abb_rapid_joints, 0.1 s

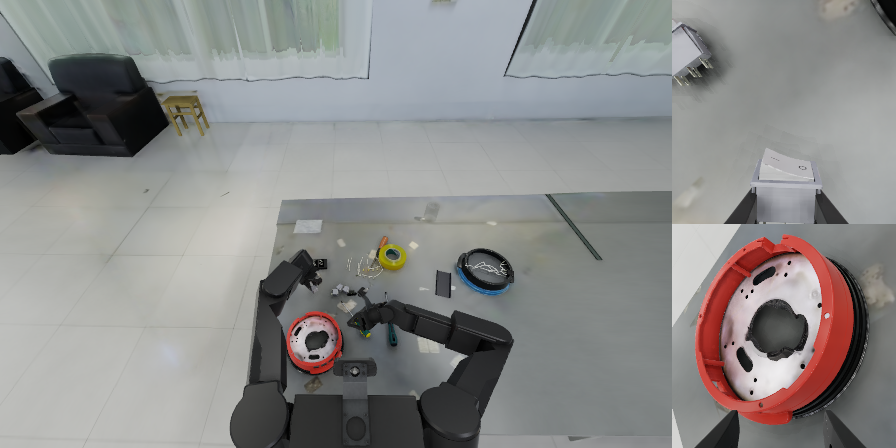R joints -57 41 76 -114 -100 -16 41, 357 -11 165, 5 78 -63, 64 -51 -57, 42. L joints 79 -10 -112 29 -33 -57 65, 570 168 56, -22 -27 -94, -74 67 -2, 25. Camera -91 21 1158, 69 3 -72, 2 -100 -2
T_ROB_R: MoveAbsJ [-56.8,40.8,76.5,-114.4,-99.9,-16.2,40.9], vmax, fine, tool0;
T_ROB_R: g_MoveTo 41.7;
T_ROB_L: MoveAbsJ [78.7,-9.9,-112.3,29.2,-32.5,-57.3,64.9], vmax, fine, tool0;
T_ROB_L: g_MoveTo 25.1;

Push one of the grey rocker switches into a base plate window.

T_ROB_R: MoveAbsJ [-57.0,40.8,76.5,-115.0,-99.7,-16.9,40.9], vmax, fine, tool0;
T_ROB_R: g_MoveTo 42.0;
T_ROB_L: MoveAbsJ [79.4,-18.3,-102.8,46.1,-24.0,-62.0,47.1], vmax, fine, tool0;
T_ROB_L: g_MoveTo 0.0;
